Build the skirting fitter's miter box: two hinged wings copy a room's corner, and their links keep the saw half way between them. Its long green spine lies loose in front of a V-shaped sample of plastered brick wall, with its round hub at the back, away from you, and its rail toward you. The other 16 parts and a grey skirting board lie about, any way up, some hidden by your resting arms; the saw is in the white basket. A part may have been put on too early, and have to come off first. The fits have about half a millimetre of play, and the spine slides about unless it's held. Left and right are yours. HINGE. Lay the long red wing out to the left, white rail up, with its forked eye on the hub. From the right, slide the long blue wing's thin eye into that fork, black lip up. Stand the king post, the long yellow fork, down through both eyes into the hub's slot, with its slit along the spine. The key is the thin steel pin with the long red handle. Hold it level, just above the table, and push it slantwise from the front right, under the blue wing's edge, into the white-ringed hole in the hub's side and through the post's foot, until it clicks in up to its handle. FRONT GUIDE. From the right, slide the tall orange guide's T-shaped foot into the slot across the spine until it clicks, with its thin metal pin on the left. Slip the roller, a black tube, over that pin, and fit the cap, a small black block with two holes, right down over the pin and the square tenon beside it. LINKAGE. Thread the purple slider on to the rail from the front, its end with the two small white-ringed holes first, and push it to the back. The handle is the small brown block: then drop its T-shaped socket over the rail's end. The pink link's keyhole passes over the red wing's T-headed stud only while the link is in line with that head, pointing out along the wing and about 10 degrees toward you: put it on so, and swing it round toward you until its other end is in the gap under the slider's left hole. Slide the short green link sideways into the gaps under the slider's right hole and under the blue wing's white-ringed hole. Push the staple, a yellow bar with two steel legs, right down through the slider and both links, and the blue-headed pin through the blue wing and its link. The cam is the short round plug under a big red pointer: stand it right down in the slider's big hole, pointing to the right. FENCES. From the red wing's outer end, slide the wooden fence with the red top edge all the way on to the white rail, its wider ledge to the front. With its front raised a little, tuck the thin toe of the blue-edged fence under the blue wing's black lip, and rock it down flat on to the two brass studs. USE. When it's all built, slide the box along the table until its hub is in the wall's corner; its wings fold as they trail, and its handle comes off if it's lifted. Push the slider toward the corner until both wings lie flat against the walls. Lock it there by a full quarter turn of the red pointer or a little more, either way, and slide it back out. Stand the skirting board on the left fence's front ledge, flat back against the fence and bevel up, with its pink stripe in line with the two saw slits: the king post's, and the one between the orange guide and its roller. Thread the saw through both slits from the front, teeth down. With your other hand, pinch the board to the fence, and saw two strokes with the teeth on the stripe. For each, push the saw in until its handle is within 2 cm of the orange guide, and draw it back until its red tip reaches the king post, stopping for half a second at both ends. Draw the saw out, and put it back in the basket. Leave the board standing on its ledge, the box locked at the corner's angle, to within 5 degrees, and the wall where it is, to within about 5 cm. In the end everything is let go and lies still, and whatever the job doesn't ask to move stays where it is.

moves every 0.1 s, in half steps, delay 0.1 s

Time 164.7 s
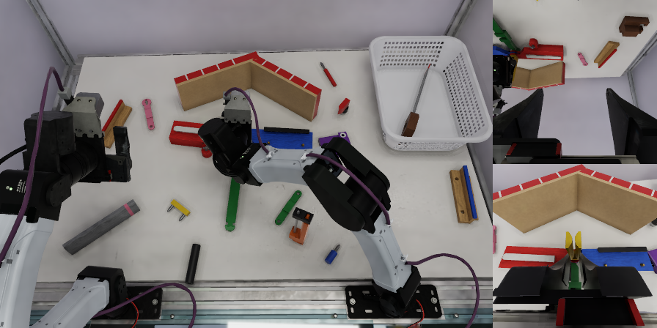C560 R490713405509534594600499491019 L426670355506566575400501507088

R500502500503500500524
R500502500503500500524
R500502500503500500522
R498494503
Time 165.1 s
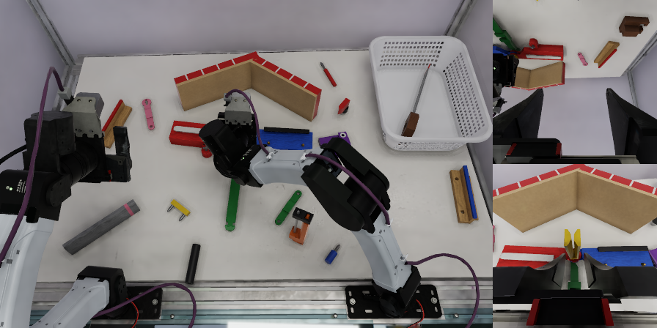C560 R490715405509534594600499491041 L426670355506566575400501507088

R496486505
R498486503
R499488502
R498480496
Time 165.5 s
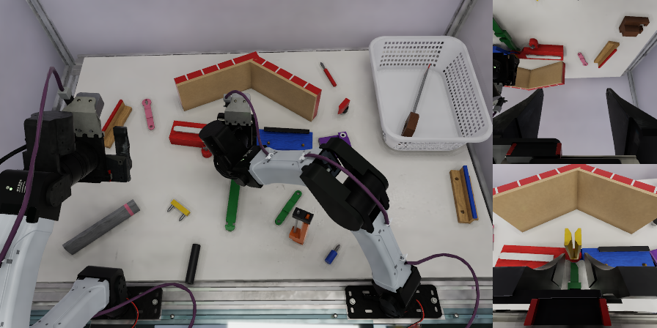C560 R490715405508534594600499491041 L426670355506566575400501507088

R498472493
R498456486
R502440481
R505414474
